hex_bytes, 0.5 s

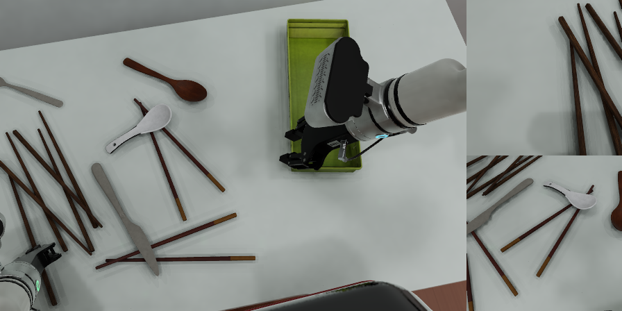R 86 643 279, -48 87 12, 24 0 97, 32. L -313 763 147, -24 87 44, 88 0 48, 6. Camera 781, 0 92 38, 100 0 0

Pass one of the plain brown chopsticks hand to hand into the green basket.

86978E8258F08036457D49088BF5BF763804909FFF
